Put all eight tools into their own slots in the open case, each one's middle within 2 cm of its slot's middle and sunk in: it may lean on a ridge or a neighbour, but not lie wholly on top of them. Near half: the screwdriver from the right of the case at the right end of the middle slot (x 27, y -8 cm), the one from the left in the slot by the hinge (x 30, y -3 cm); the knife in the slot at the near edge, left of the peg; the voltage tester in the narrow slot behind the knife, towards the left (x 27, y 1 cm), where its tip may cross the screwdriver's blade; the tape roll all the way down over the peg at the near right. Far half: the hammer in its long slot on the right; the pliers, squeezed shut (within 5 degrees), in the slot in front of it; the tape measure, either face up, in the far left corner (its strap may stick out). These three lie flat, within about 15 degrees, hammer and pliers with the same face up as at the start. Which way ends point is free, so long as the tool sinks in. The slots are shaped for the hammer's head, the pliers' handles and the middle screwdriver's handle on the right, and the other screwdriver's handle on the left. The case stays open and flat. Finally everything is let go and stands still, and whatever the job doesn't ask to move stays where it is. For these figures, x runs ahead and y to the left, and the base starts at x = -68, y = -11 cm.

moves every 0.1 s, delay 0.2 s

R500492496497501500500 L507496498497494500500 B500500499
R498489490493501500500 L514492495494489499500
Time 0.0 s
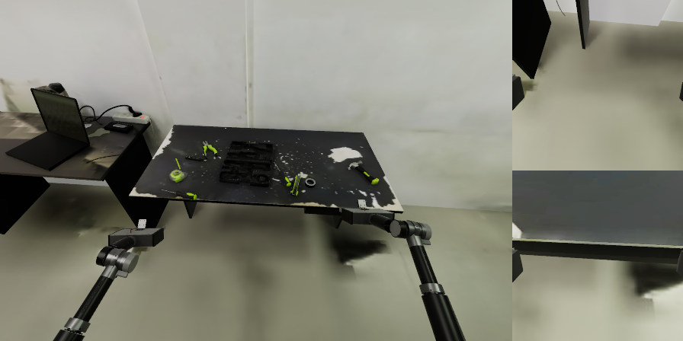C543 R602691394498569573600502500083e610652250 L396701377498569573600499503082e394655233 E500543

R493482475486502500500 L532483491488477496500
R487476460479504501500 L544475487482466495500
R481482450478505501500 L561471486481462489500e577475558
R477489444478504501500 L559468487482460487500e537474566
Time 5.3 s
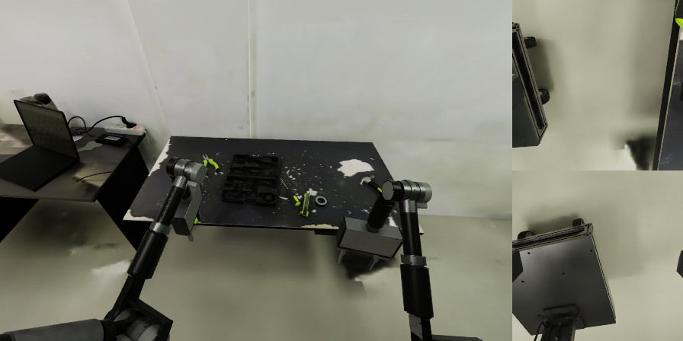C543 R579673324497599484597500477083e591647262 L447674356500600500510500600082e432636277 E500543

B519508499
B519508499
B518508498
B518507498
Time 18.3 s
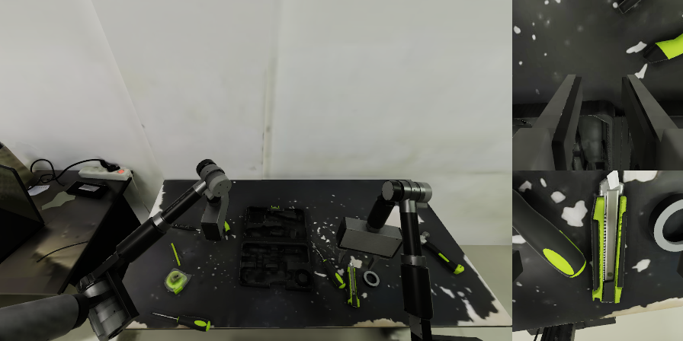C544 R580676326497599484597500477083e592650265 L470672352504600499509500600020e411633294 E500543

L443499526500502499507
L442500526500501499506
L452506522500501499506
L459512518499501499500
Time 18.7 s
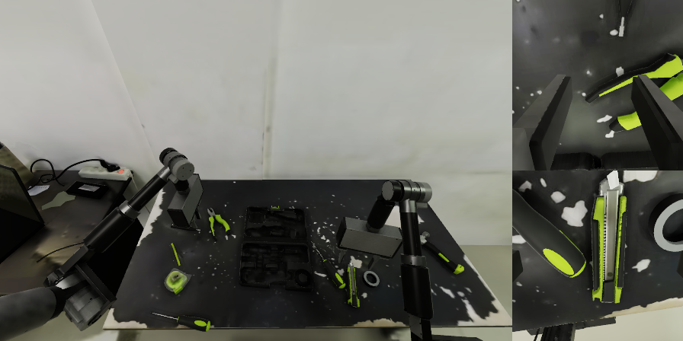C544 R580676326497599484597500477083e592650265 L446672363507600499513500599031e395631296 E500543

L478515509e493502496
L494516503e502506494
L501510499
L500502499
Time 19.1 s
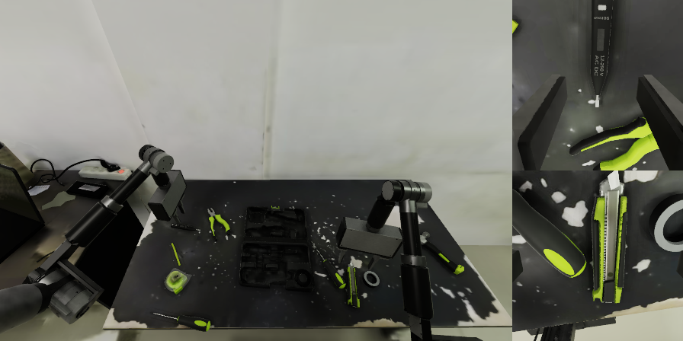C544 R580676326497599484597500477083e592650265 L432677370508600499514500599036e387629296 E500543

hold
hold
L501508500501502500500
L502516500501503500500
L501523499
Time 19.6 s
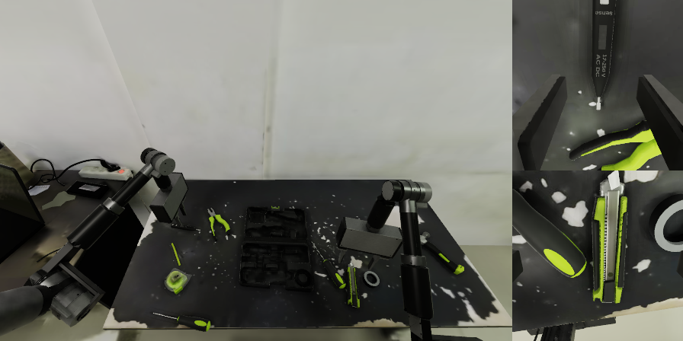C544 R580676326497599484597500477083e592650265 L433679369509600499515500599036e388630295 E500543

L501528500500501501500
L501524499
L500519498
L500510499499500500470
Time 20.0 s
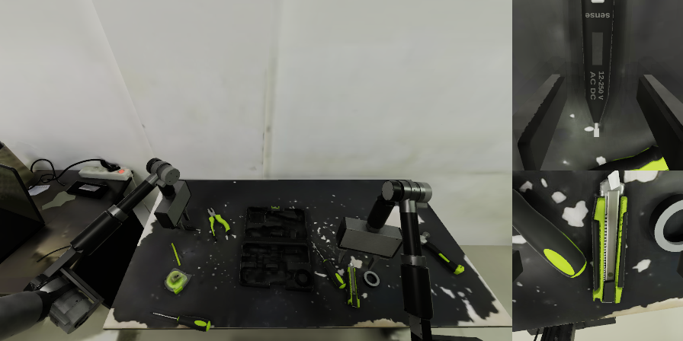C544 R580676326497599484597500477083e592650265 L433689370508600499517499599036e388632293 E500543

L500502499499500500470
L501499500500501499492
L500500500500501500492
L499500500500500500492
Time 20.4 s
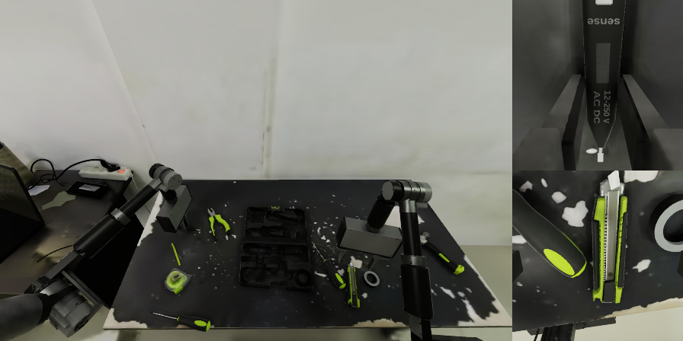C544 R580676326497599484597500477083e592650265 L433693369508600498518500598015e388633292 E500543

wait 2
L500491500
L501483500
L503467500
L504453499
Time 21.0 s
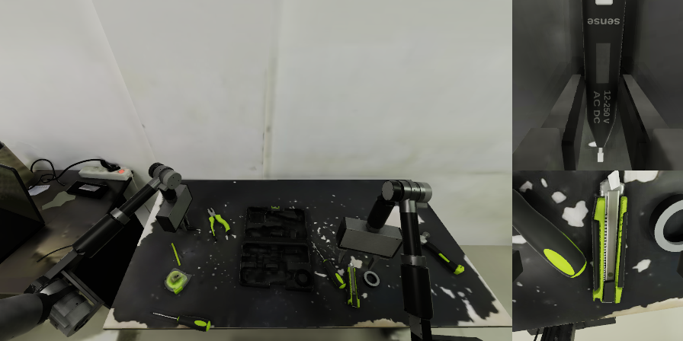C544 R580676326497599484597500477083e592650265 L434691369508600498519500598015e388633293 E500543

L525465490501498500490e521502502
L546481481501497500490e535510495
L557493474500497499490
L558499473500497499490
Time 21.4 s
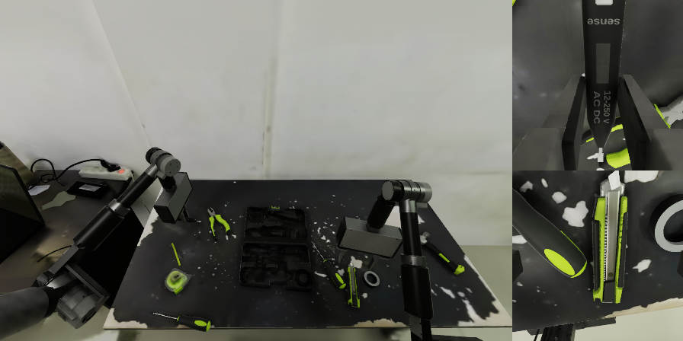C544 R580676326497599484597500477083e592650265 L437676368507600499517499599015e391631295 E500543

L559501472500498500490
L559500473500497500490
L558500473500497499490
L558500472500497499490
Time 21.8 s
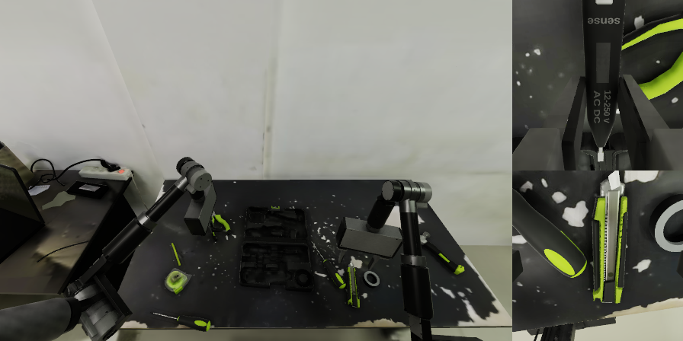C544 R580676326497599484597500477083e592650265 L462675357508600500512499599015e407635292 E500543

L559500472499497500490
L559499473499498500490e531493499
L554501475500498500490e526493499
L549503477501498500490
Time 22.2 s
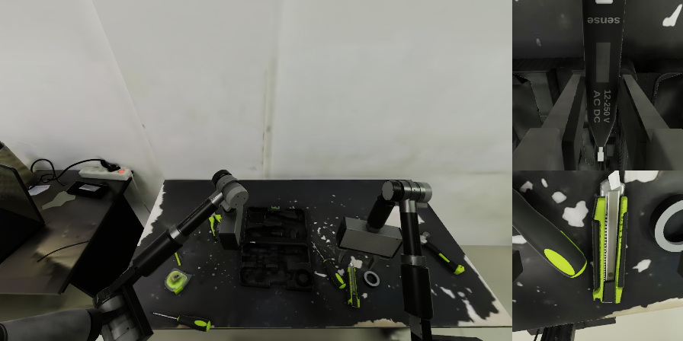C544 R580676326497599484597500477083e592650265 L490675343508600500505500600015e425636287 E500543

L529513486
L511522494
L501517498
L500509499
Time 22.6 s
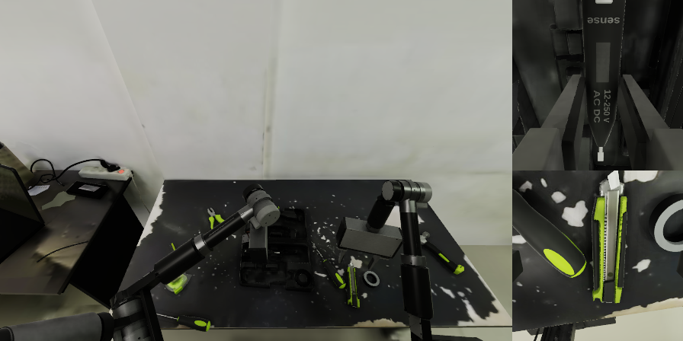C544 R580676326497599484597500477083e592650265 L507679337509600501503499600015e434634285 E500543

L500504500
hold
hold
hold
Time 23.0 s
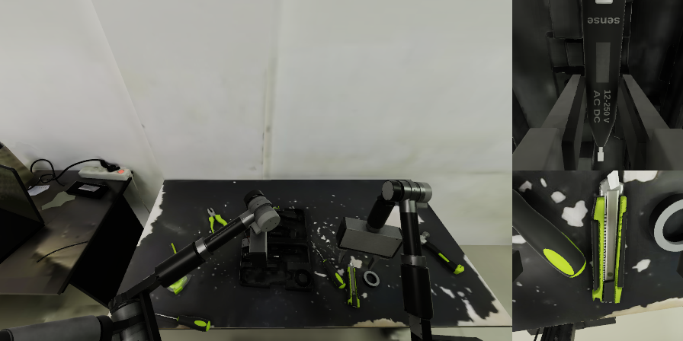C544 R580676326497599484597500477083e592650264 L507683336509600500502499600015e433635284 E500543

R500503498500500500491 L497506500
R502507497500499500491 L494512500500499500490
R503511496500499500486 L495513500
R503512496500500500488 L498512500
R503512495500500500485 L500507499500500500514
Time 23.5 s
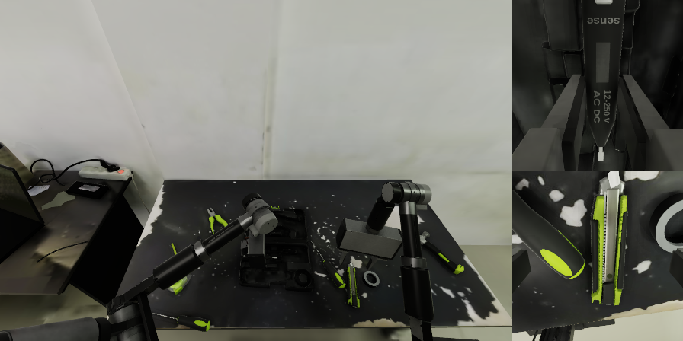C544 R580678326497599484598500478069e592650263 L505686336509600501502499600015e432636283 E500543

R503512495500499500488 L500501499500500500511
R502511496499499500489
R502509496499500500491
R501504498 L500492500
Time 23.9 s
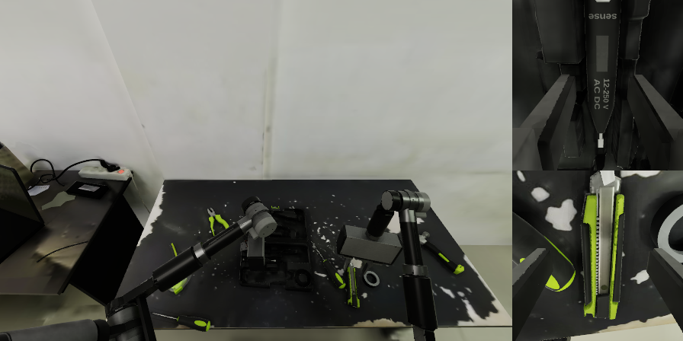C544 R581683324497599484598500479047e593652259 L505689336508600501502499600026e431637283 E500543

R501501499 L500484500
L498468499500500501500
L496455496
L480469480500502505505
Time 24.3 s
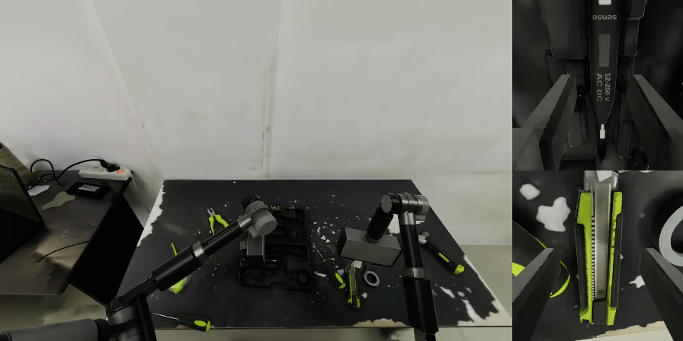C544 R582685324497599484598500479042e594652258 L504684335508600500502499600026e431637283 E500543

L464487464500504510505
L458496457500504511506
L457499456501504511505e491522468
L457501456501505511506e494523462
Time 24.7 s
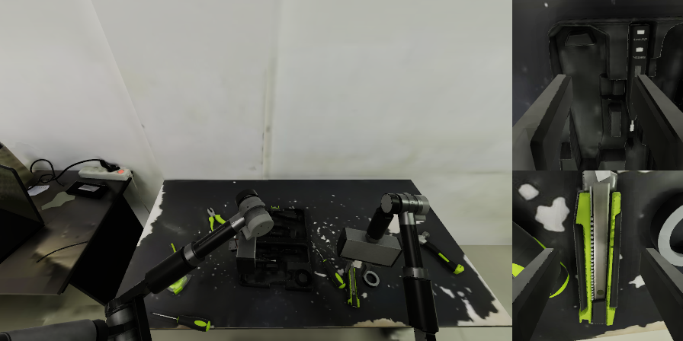C544 R582685324497599484598500479042e594652258 L494672325498600500506500600032e430638281 E500543

L459502454500505511505
L459501455501504511506
L457500455501504511505e487518461
L461505460501505510505e489517456
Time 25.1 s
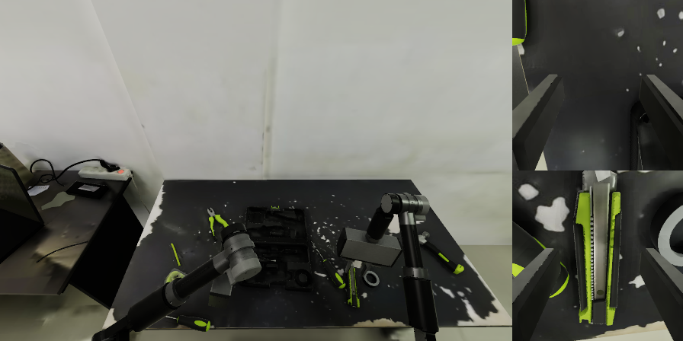C544 R582685324497599484598500479042e594652258 L475672306480598503512500599041e425647268 E500543

L467510462501504508500
L481513479500502505500
L495518491
L498510498e500503486
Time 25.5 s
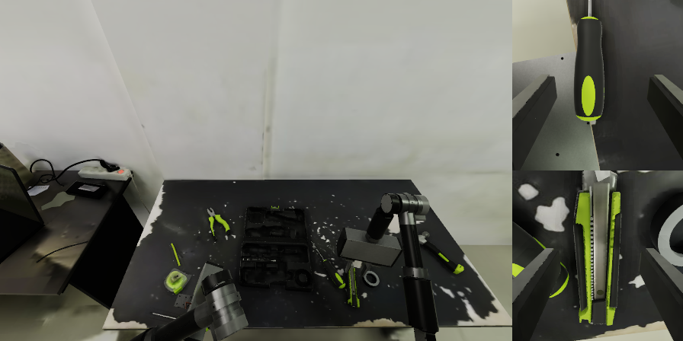C544 R582685324497599484598500479042e594652258 L460674292468594507518499598047e420653253 E500543

L499502499e504501489
hold
hold
hold
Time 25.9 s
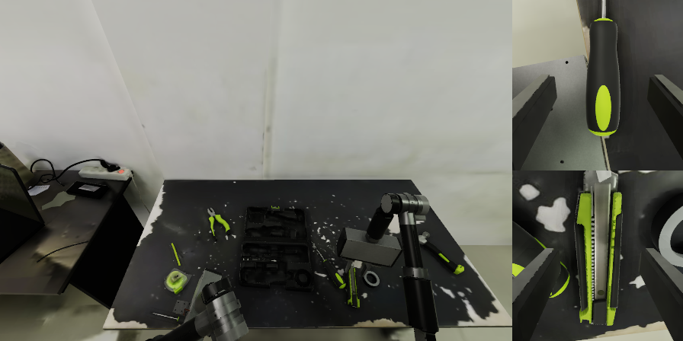C544 R582685324497599484598500479042e594652258 L458678289466594506518500598047e419655248 E500543

R500505500
R501510499
R500512499
R500513500
R500512499
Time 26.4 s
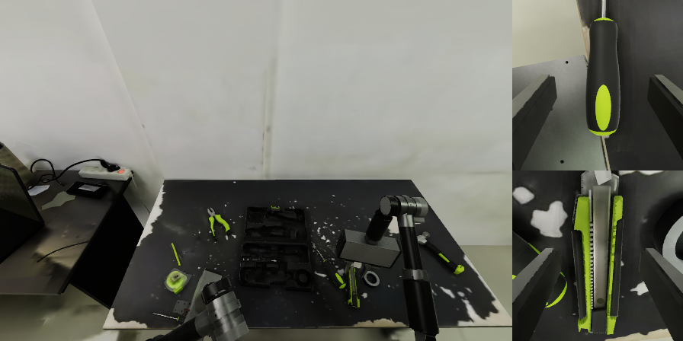C544 R582688324497599484598500479042e594652257 L458678289466594506518500598047e419655248 E500543

R500511499
R500506499501500500472
R500501500501500500472
R500500500500500500487
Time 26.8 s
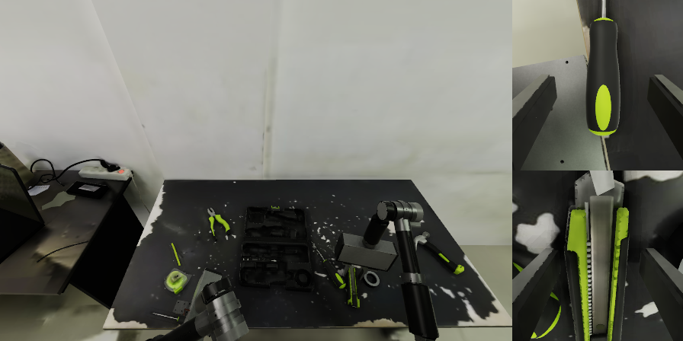C544 R582693324497599484598500479035e594653254 L458678289466594506518500598047e419655248 E500543

R500499500500500500487
R500499500500500500487
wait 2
R500492500
R500484500
R499468500
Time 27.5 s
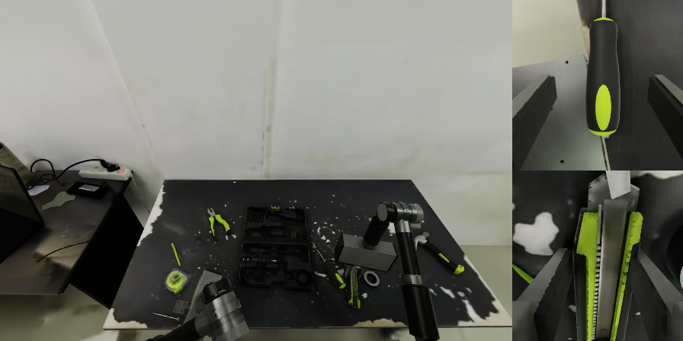C544 R582693323497599484598500479028e594653254 L458678289466594506518500598047e419655248 E500543

R498454501500501500490
R477463503501515500490
R455476502501528500490
R442488501501532501490
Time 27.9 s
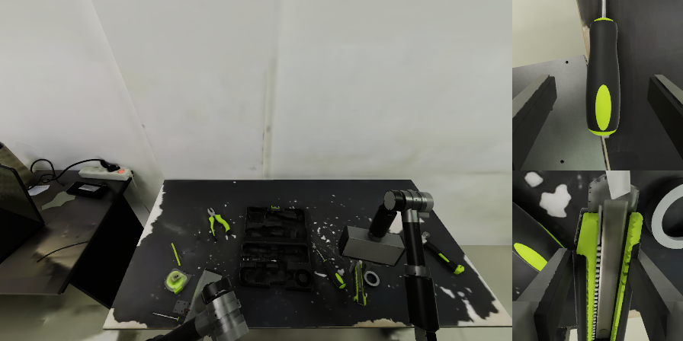C544 R580679323496599484596499473028e591651259 L458678289466594506518500598047e419655248 E500543

R436496500500535502490
R434498498500536502490
R433498498500536502490e454488480
R436499497499536501490e463489480
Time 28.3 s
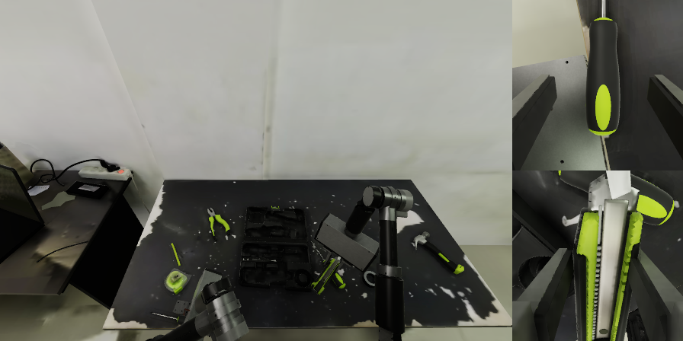C544 R557674323489599489570500429028e568647257 L458678289466594506518500598047e419655248 E500543

R437499498499536500490
R441501499500532501490
R445503498500529502490e495500489
R471514498500516500490e511508495
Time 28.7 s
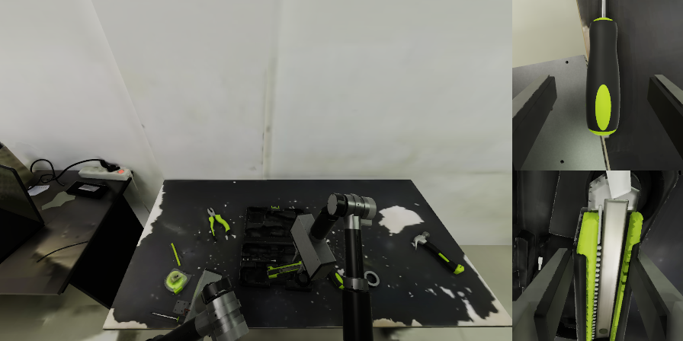C544 R534674324484599497526501403028e551642248 L458678289466594506518500598047e419655248 E500543

R492522499500503499490
R499517499
R500509499e519509505
R500504499e518508506
